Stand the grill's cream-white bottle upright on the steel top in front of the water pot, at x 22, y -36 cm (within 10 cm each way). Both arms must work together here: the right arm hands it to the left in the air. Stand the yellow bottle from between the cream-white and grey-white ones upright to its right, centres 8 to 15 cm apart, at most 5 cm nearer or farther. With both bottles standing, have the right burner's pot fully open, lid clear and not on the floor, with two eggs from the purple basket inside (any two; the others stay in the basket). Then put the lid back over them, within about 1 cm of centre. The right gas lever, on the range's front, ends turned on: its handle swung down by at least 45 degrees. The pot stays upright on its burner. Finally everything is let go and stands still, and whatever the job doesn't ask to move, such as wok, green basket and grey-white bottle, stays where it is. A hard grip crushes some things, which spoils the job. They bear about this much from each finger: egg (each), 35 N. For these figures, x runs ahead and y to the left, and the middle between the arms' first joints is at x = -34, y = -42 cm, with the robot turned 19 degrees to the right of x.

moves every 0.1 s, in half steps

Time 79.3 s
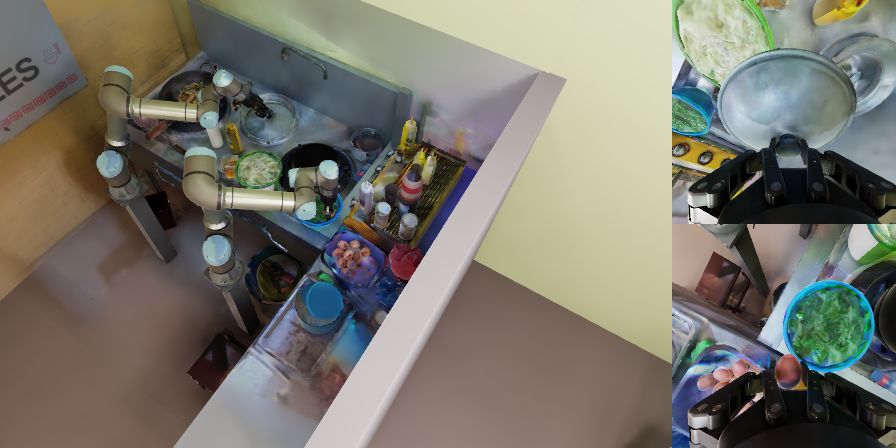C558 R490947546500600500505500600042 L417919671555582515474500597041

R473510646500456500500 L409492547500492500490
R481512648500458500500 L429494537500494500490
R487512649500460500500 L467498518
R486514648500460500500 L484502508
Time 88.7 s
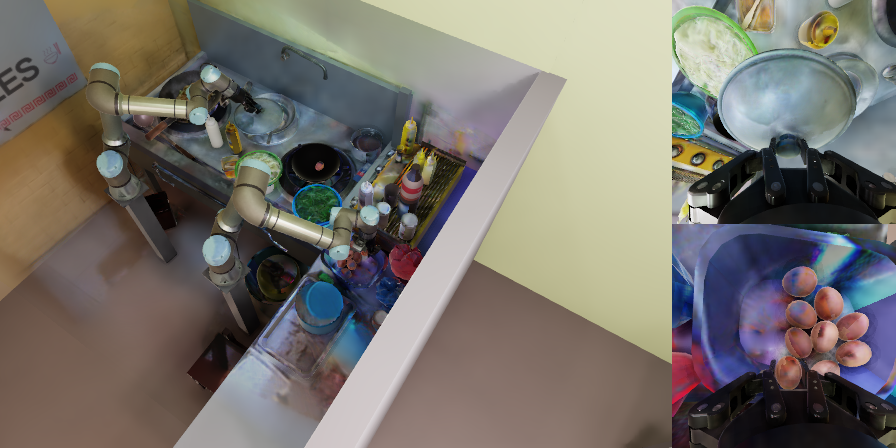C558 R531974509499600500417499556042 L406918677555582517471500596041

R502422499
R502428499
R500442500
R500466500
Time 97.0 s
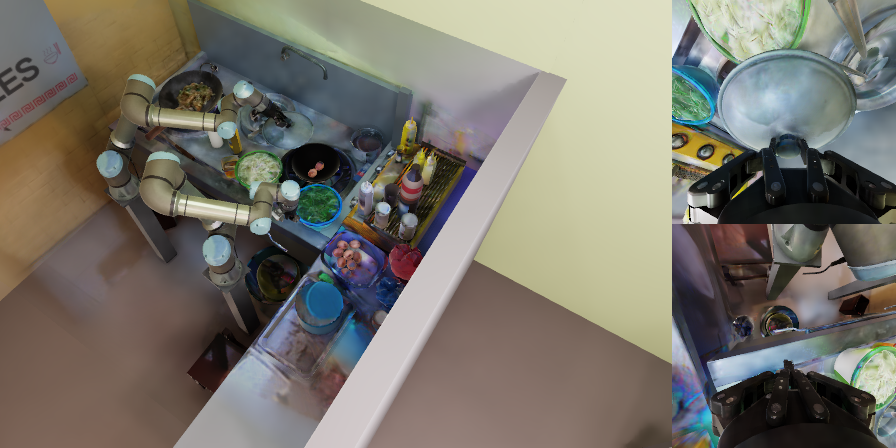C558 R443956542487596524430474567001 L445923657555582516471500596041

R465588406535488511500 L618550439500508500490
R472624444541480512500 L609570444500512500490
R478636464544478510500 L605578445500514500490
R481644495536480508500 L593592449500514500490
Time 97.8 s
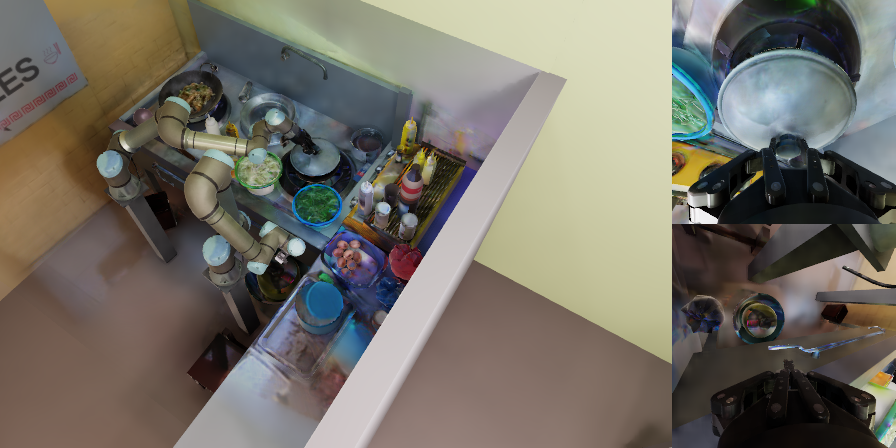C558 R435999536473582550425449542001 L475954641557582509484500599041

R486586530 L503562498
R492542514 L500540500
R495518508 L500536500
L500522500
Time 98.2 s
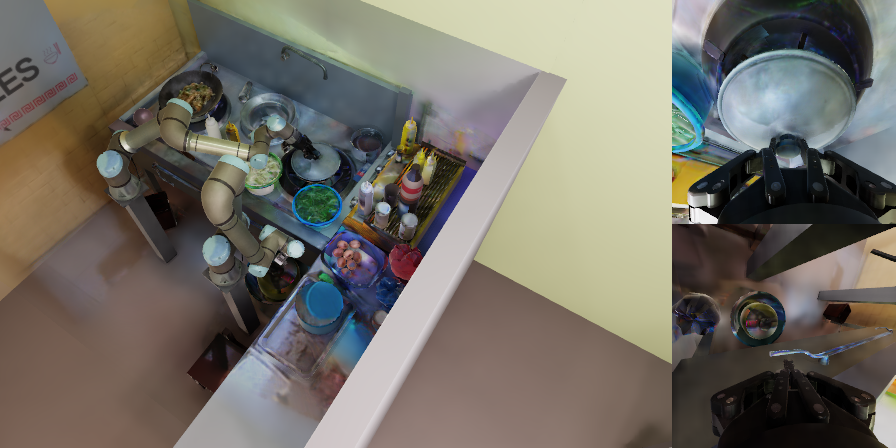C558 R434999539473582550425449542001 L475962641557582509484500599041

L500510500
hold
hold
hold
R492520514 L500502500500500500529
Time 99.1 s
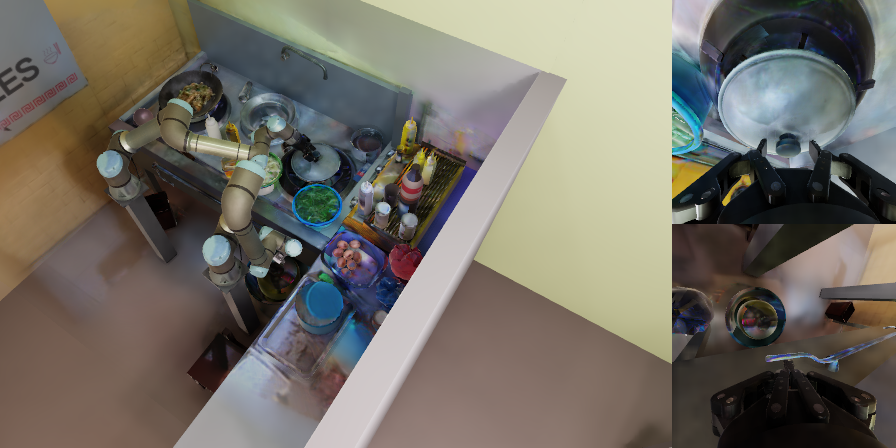C558 R430999547473582550425449542001 L475963641556582509484500599070

R480572524 L472462496
R481568514 L451426493
R474566516 L443404491
R469562519 L432398488
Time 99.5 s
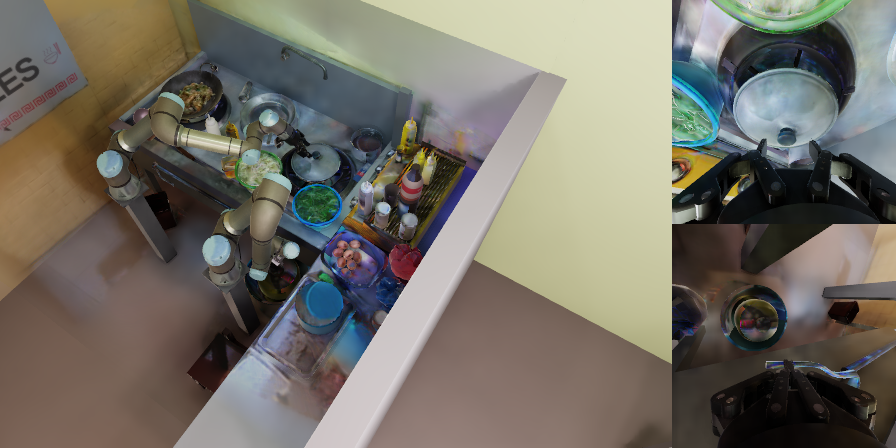C558 R427999550473582550425449542001 L466951639556582509485500599070

R464560522 L433400490
R459554528 L445420491
R455550530 L459436495
R450542533 L481466495
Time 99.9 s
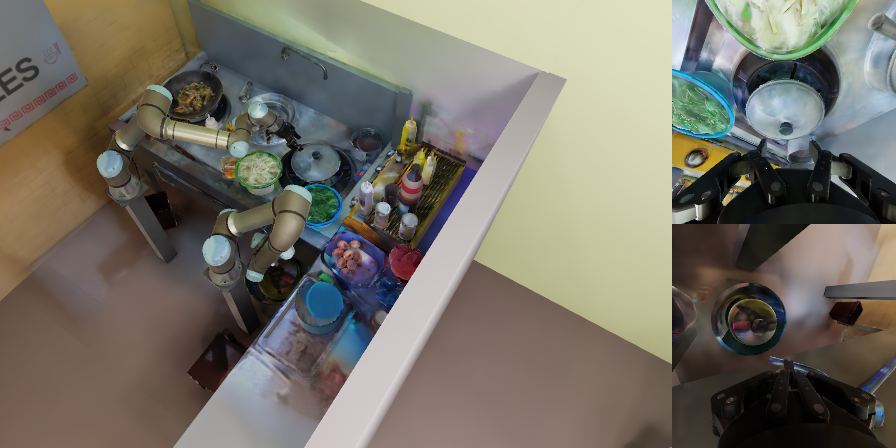C558 R420999555473582550425449542001 L457938638556582509485500599070

R447538533 L492482498
R447530533 L500496500
R451524531
R469512519
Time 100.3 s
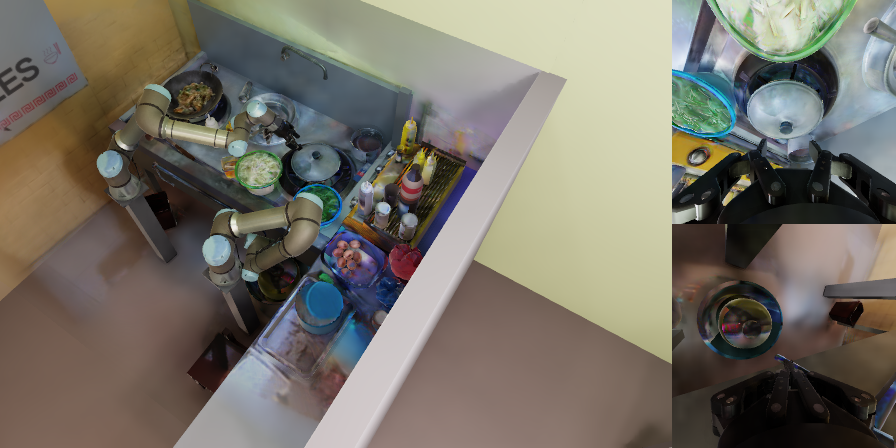C558 R411999560473582550425449542001 L457937638556582509484500599070

R486504508
hold
hold
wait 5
R506476482
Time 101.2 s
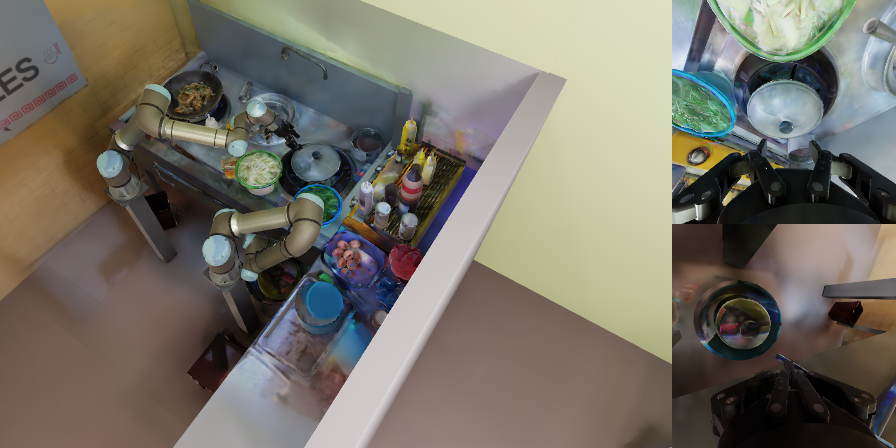C558 R410999561472582550425449542001 L457936638557582509484500599070

R511452465
R529416437500500500540
R539400426500500500540
R558386422500500500540
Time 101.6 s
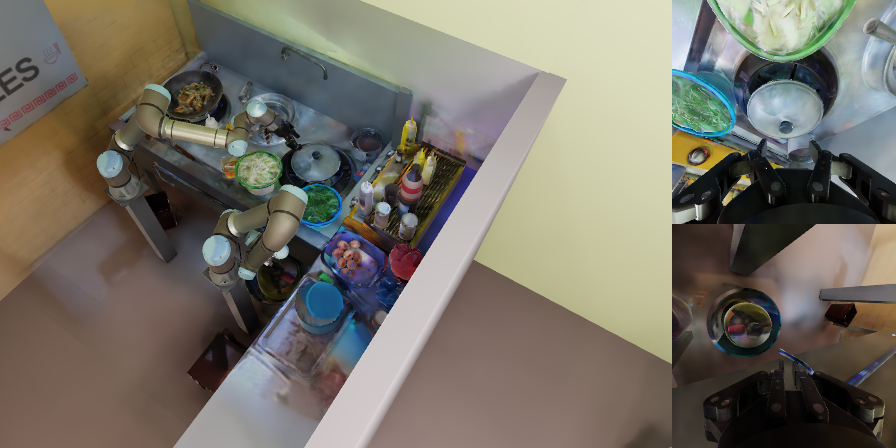C558 R415999550472582551425448542021 L457936638557582509484500599070

R564388428500500500540
R572390430499500498540
R572392430499500498540
R559412443499500498537
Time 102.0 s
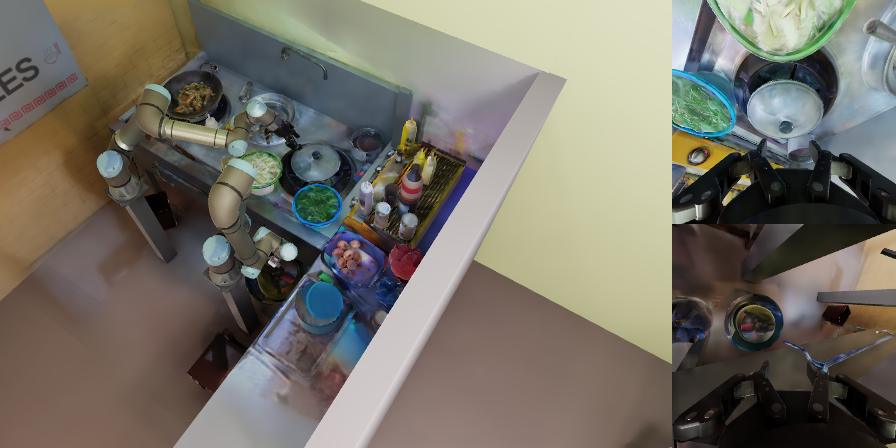C558 R427999538472582550425449542069 L457936638557582509484500599070

R545432455500500500525
R521466477500500500513
R512486488
hold
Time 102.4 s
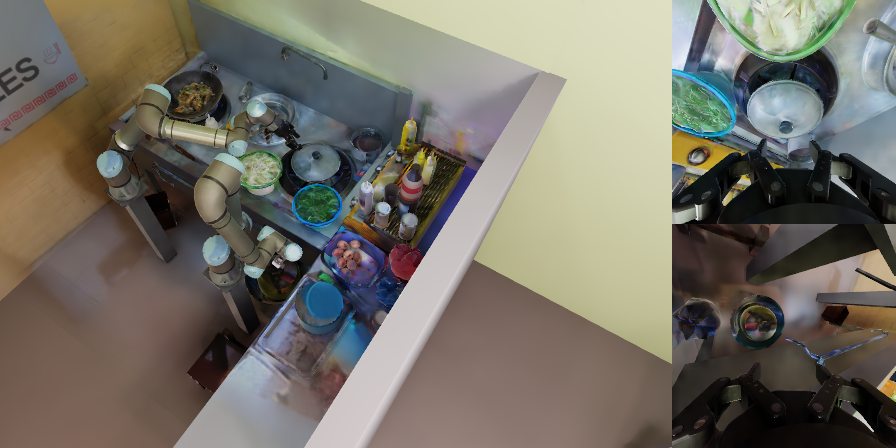C558 R431999534472582551425449542088 L457936638557582509484500599070

hold
hold
hold
hold
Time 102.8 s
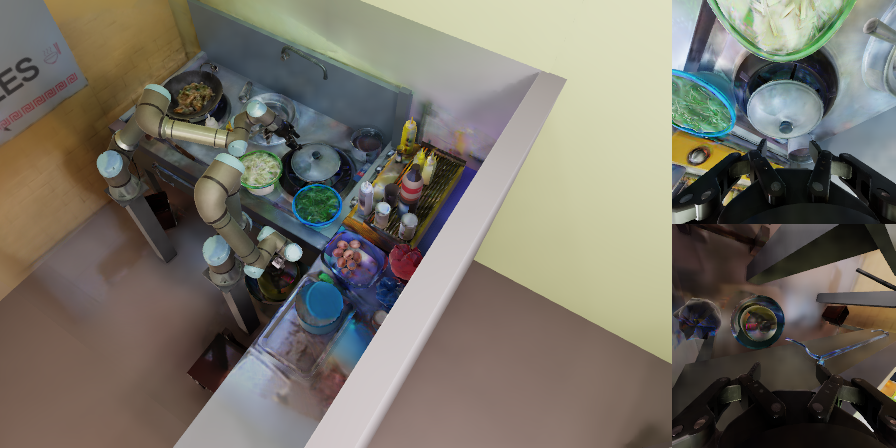C558 R431999534472582550425449542088 L457936638557582509484500599070

hold
hold
hold
hold
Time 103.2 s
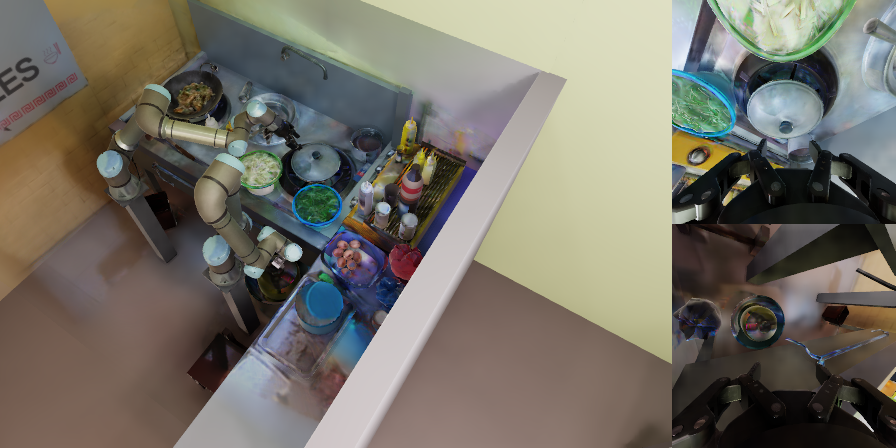C558 R431999534472582550425449542088 L457936638557582509484500599070

hold
hold
hold
hold
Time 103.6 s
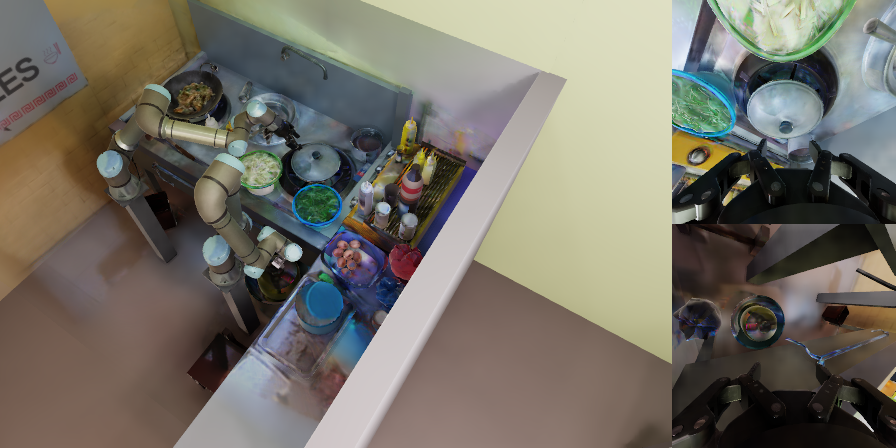C558 R431999534472582550425449542088 L457936638557582509484500599070

done
